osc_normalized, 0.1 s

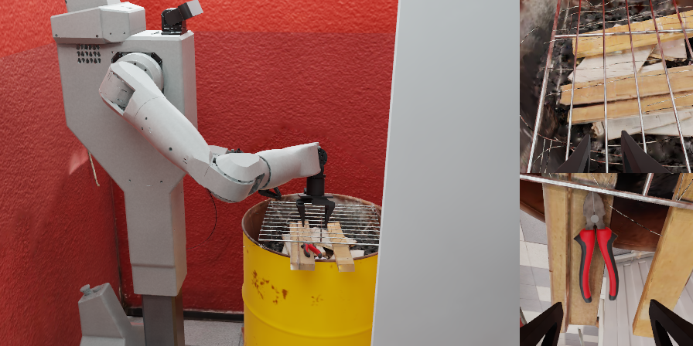R 542 -112 269, 0 -27 -96, 99 16 -4, 69. L 405 264 204, 75 -1 -66, -1 -100 0, 25. Camera 521 -1758 1035, -9 94 -34, 100 9 0

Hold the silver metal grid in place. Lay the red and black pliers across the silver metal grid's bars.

[-0.005, -0.003, -0.011, -0.005, 0.000, 0.000, -0.53, 0.000, 0.000, 0.000, 0.000, 0.000, 0.000, 0.47]
